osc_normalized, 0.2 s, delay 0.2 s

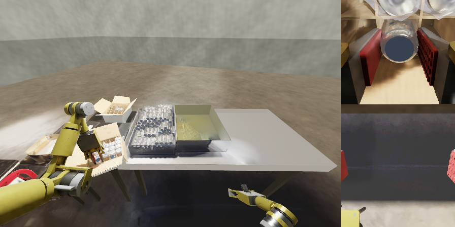R 373 -419 -79, 54 0 -84, -1 -100 0, 83. L 467 443 113, -15 -8 -99, 43 -90 0, 32. Base. Camera 57 0 760, 81 0 -58, 0 -100 0

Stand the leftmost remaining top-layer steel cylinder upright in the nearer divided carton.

[0.000, 0.000, 0.000, 0.000, 0.000, 0.000, -1.00, 0.003, 0.000, 0.003, 0.000, -0.003, 0.000, -0.13, 0.000, 0.000, 0.000]
